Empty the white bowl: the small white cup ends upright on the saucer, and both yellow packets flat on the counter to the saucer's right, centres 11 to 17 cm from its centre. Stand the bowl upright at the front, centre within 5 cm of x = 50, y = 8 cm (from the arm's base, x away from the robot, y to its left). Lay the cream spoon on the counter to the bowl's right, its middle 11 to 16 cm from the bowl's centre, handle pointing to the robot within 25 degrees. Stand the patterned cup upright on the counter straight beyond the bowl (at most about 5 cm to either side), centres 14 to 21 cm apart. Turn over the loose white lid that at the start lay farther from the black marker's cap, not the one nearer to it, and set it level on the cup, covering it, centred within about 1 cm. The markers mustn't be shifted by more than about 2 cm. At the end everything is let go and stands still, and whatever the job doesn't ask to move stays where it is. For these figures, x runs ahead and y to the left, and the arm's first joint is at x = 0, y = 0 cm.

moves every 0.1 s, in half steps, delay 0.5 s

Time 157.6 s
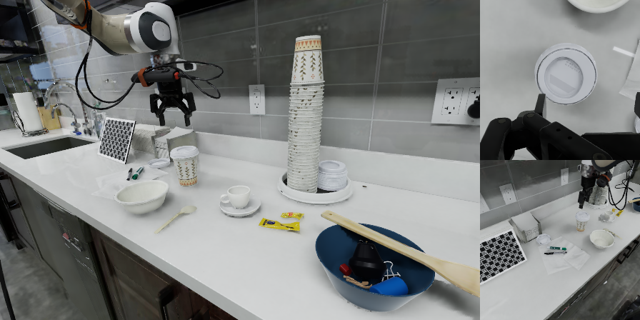C519 R445539452499600500404499527088e401455341

done
